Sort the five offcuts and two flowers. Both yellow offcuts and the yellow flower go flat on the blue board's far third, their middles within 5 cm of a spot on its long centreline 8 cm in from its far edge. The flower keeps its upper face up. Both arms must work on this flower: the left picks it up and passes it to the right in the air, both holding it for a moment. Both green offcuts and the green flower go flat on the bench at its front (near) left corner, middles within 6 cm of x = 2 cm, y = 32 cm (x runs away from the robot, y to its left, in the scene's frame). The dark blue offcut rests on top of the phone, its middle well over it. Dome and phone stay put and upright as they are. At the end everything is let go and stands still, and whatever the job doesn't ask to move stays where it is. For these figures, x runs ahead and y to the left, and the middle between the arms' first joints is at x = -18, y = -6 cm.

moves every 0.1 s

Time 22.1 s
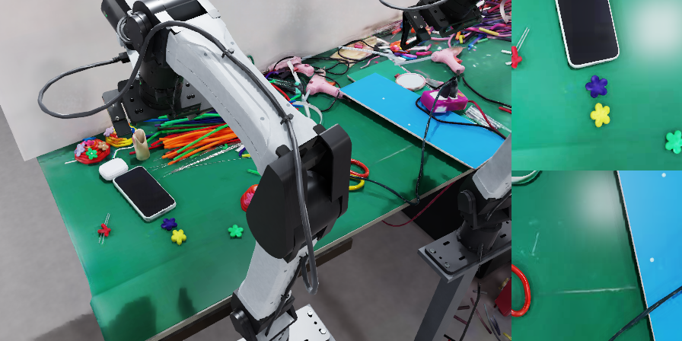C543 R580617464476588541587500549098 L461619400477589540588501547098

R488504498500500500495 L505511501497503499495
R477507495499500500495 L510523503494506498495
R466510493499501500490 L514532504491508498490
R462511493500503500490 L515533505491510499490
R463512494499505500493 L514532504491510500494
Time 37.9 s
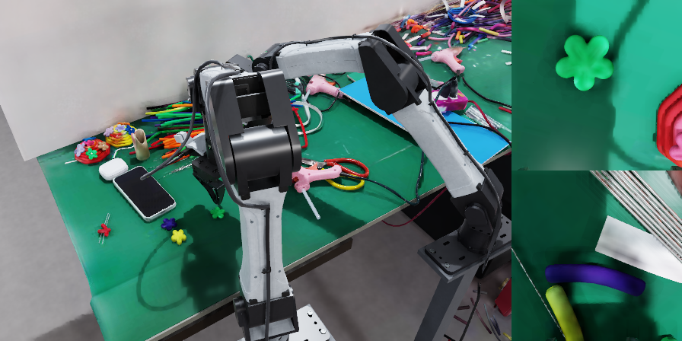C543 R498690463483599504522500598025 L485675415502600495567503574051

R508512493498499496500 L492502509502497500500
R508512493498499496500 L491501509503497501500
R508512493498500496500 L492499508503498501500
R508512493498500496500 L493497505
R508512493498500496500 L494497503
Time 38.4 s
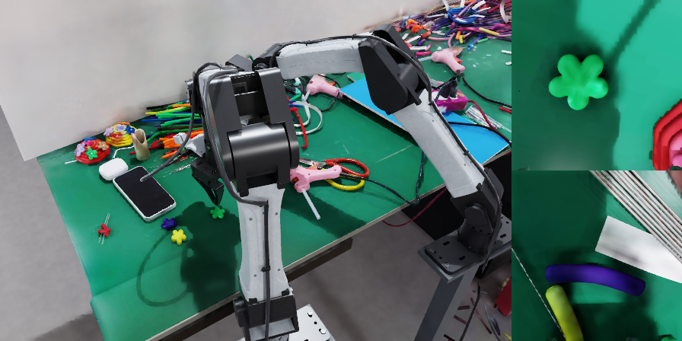C543 R498690463483599504522500598025 L484677416502600496566502575051

R508512493498499496500 L494497503
R508512493498499496500 L494496503
R508512493498499496500 L494496503
R508512493498500496500 L494496503
R508512493498500496500 L494496503
R508512493498500496500 L494496503
R508512493498499496500 L495496503
R508512493498499496500 L497497504
R508512493498499496500 L498497504
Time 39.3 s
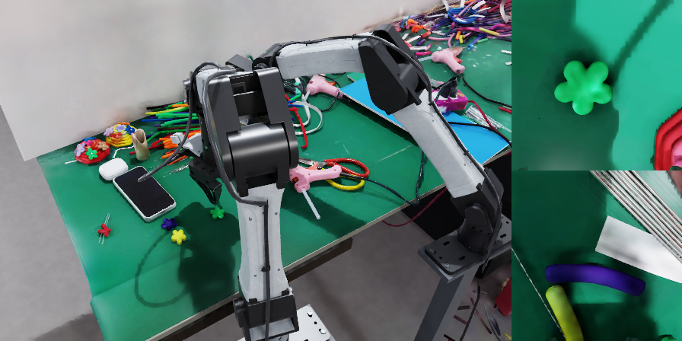C543 R498690463483599504522500598025 L483676416502600496565502576051

R508512493498500496500 L499498503
R508512493498500496500 L499498502
R508512493498500496500 L499498502
R508512493498499496500 L499498502
R508512493498499496500 L499499501
R508512493498499496500
R508512493498500496500
R508512493498500496500
R508512493498500496495
R508512493498499496495
R508512493498499496490
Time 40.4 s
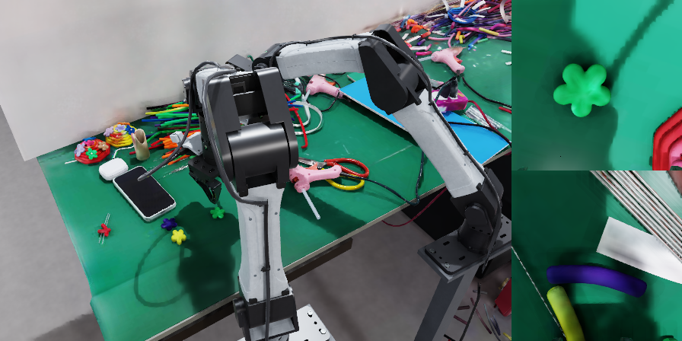C543 R498690463483599503522500598019 L482676417501600497565502576051

R508512493498499496490
R508512493498500496492
R508512493498500496494
R509512493498500495495
R509512494498500495495
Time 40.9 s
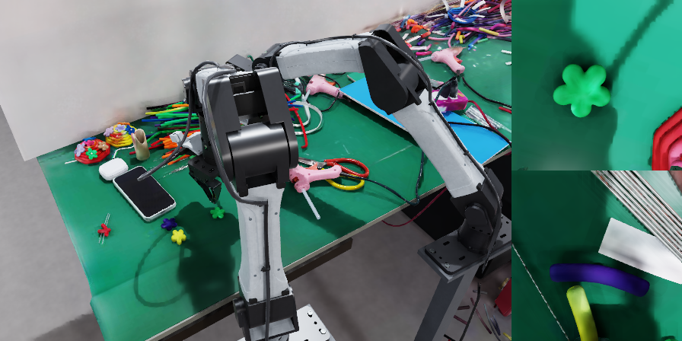C543 R498690463483598503522501598005 L482676417501600497565501576051

R509512494498499495500
R509512494498499495500
R509512494498500495500
R509512494498500495505
R509512494498500495500
R509512494498500495500
R509512494498499495500
R509512494498499495500
R509512494498500495500
R509512494498500495500
R509512494498500495500
R509512494498500495500
R508512494498500495500
R509512494498499495500
R509512494498499495500
R509512494498500495500
R508512494498500495500
R509512494498500495500
R509512494498500496500
R508512494498499495500
R504501496500499498500 L496513500500501500500
R499490500502500501500 L491526499500503500500
R499475501 L492536495498504499500
R499461501502500502500 L497542486494505498500
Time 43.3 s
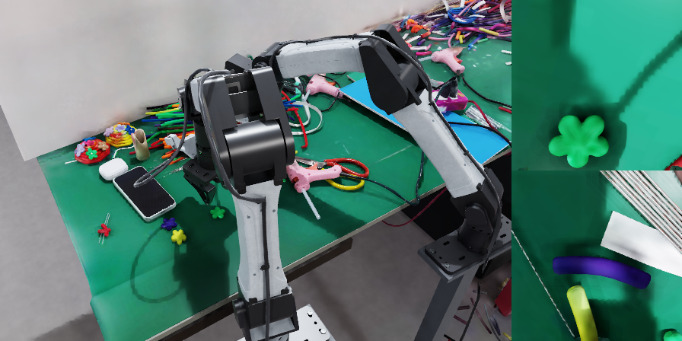C543 R498688463484599502522501598005 L479681420500600502565499576051

R497461503503500503500 L502532486494505498500
R502457506503503503500 L505526485494504498500
R510450508503506502500 L506523484494504497500
R513442513503509503500 L507526482493503497500
R508449512504508505500 L506522483493503497500
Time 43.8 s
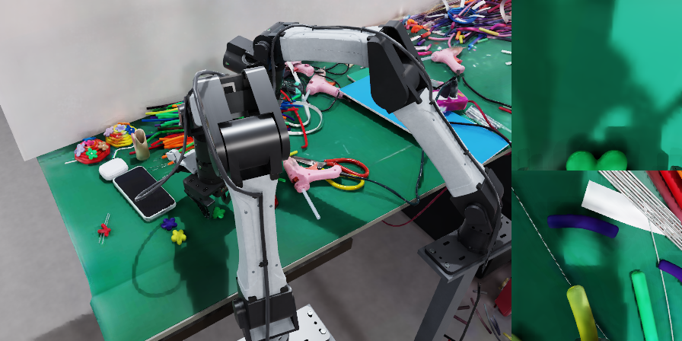C543 R501678465486599502526502597005 L479689418501600498567501575051

R515455516505509505500 L506515486494502498500
R526463518504510504500 L505510489496502498500
R536467522503511502500 L504509489496502498500
R531474515502509501500 L504509489496502498500
R531481514502508500500 L505509490497502498500
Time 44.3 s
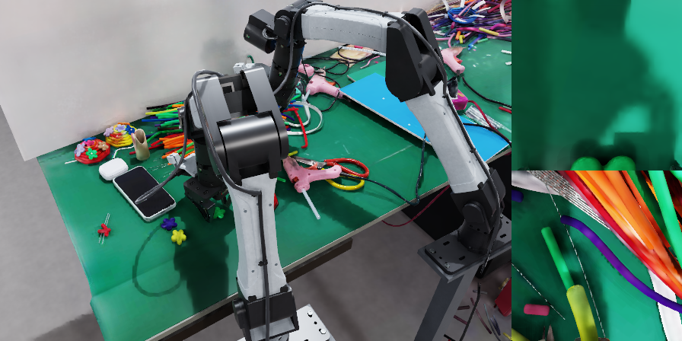C543 R509670474483598506537501593005 L479690417501600497567502575051

R535488513501507500500 L505509490497502498500
R539489516501508500500 L505509490496502498500
R531486514502506501500 L505509489496502498500
R530484514503506501500 L505509489496502498500
R531485514503505501500 L505509489497502498500
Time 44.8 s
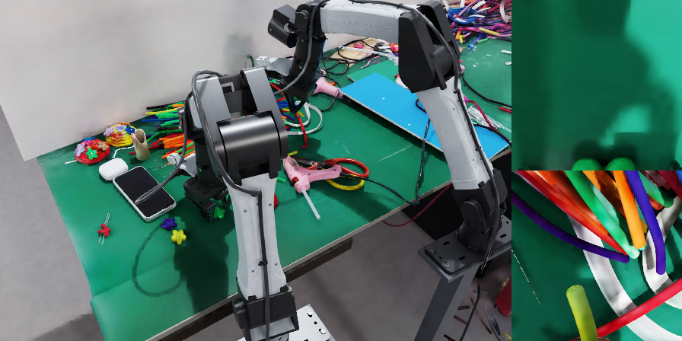C543 R522671481485599507546501589005 L479690417501600497567502575051

R535486515502506501500 L505509489496502498500
R530486513502505501500 L505509489496502498500
R530487513502505501500 L505508490497502498500
R530487513502504501500 L505508490497502498500
R535488516502505501500 L505508490496502498500
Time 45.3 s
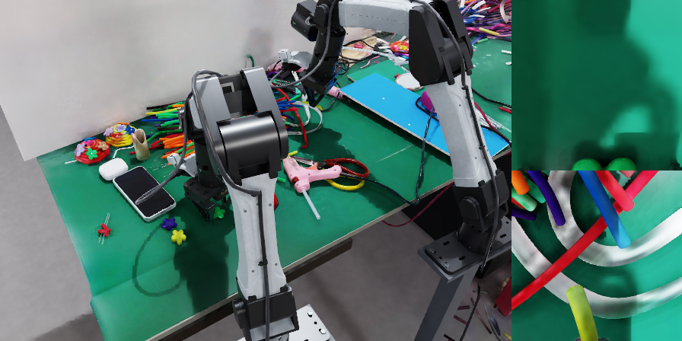C543 R535672490487599507555501584005 L479690417501600497567502575051

R528487512503504502500 L505508490496502498500
R528487512502504502500 L505508490497502498500
R529486512502505502500 L505508490497502498500
R533486515502506502500 L505508490497502498500
R527487511502504501500 L505508490497502498500
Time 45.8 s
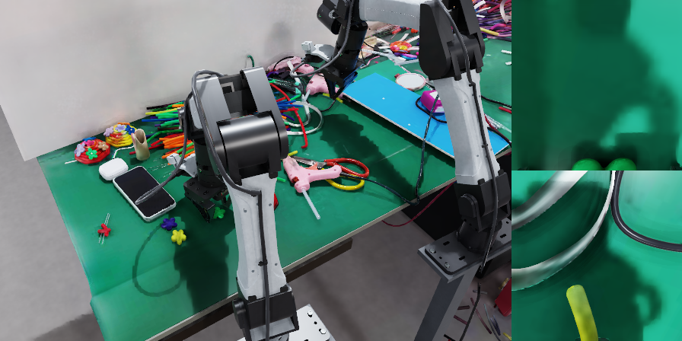C543 R548673498487599509563501578005 L479690417501600497567502575051

R527488511502504501500 L505508490497502498500
R528489513502504501500 L505508490497502498500
R532489517502506501500 L505508490496502498500
R526489514502505501500 L505507490497502498500
R525491515501504501500 L505508490497502498500
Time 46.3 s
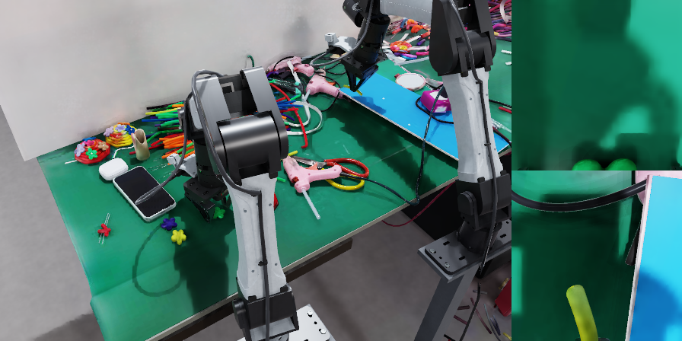C543 R561672505488599512569500572005 L479690417501600497567501574051

R526494516500504500500 L505508490497502498500
R531497519500505500500 L505507490496502498500
R525500514499504500500 L505508490496502498500
R525502513499504500500 L505508490497501498500
R525502516499504500500 L505507490497501498500
